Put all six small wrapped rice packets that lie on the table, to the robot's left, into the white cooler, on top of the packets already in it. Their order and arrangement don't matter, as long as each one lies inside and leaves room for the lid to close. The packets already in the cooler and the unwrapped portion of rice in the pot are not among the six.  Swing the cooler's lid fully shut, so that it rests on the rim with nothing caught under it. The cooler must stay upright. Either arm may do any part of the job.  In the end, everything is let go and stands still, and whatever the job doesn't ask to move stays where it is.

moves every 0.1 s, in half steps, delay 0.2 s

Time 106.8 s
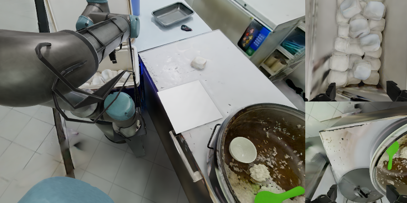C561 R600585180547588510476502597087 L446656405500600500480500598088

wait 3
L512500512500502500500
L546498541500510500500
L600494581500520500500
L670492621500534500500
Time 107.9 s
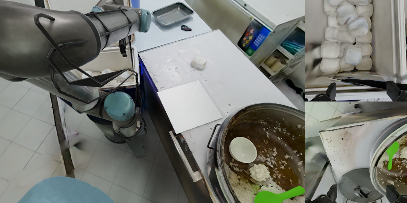C561 R600585180547588510476502597087 L464655419500600500493500600088

L784520573500542500500
L720518549500532500500
L794532534500542500500
L728526520500532500500
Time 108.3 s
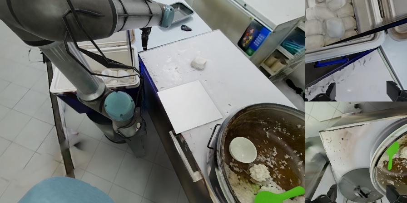C561 R600585180547588510476502597087 L494656431500600500510500600088

L792542496500540500500
L723534489500530500500
L771546464500536500500
L705538466500528500500
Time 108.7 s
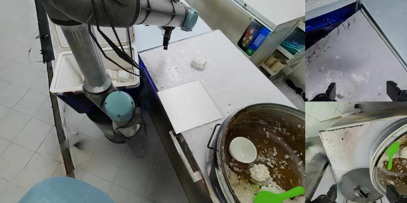C561 R600585180547588510476502597087 L525659434500600500525500597088

L731546445500532500500
L726550432500530500500
L695544434500526500500
L641534448500518500500
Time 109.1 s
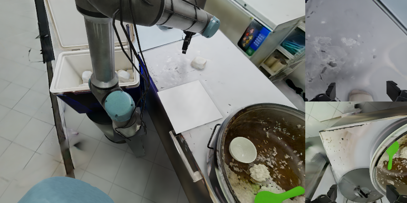C561 R600585180547588510476502597087 L554664430500600500537500593088

L586520465500512500500
L545512480500506500500
L521506491
L509502495
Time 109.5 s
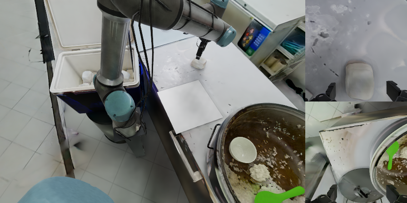C561 R600585180547588510476502597087 L573669424500600500545500589088

L503500499
hold
hold
hold
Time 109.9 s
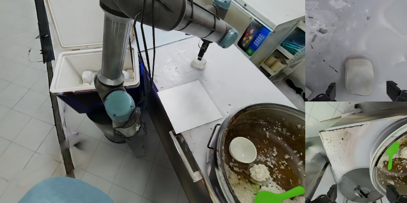C561 R600585180547588510476502597087 L575669423500600500546500589088

hold
L501518503
L505554504
L505572504
L504564502
L502546501
L500528500
L500514500
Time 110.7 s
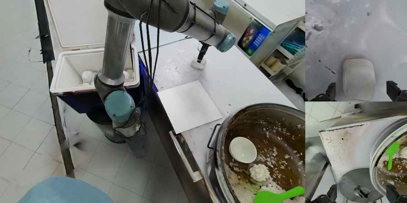C561 R600585180547588510476502597087 L575676423500600500546500589088

L500508500
L500504500
hold
hold
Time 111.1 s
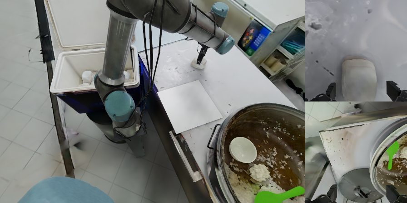C561 R600585180547588510476502597087 L576678423500600500546500589088

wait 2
L500510500
L500522500
L500534500
L500542500
L500546500
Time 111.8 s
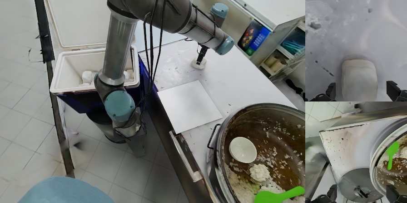C561 R600585180547588510476502597087 L576679423500600500546500589088

L500540500
L500532500
L500526500
L500514500500502500460
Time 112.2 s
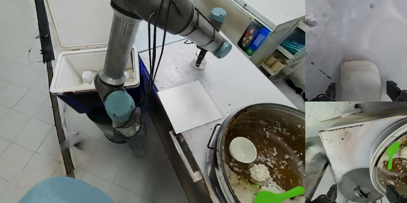C561 R600585180547588510476502597087 L576684423500600500546500589088

L500506500500502500460
L500498500500502500460
L500494500
L500492500500500500460
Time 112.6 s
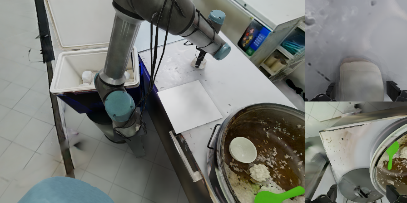C561 R600585180547588510476502597087 L576686423500600500546500589083

L500490500500500500460
L500478500500500500460
L502466501500500500460
L502456501500500500460
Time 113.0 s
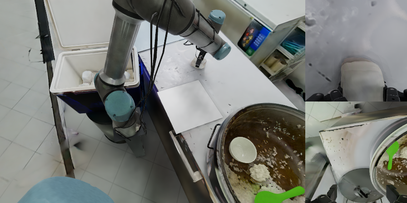C561 R600585180547588510476502597087 L575686423500600500547500588060

L502452501
L502448501
L502448501
L502446501
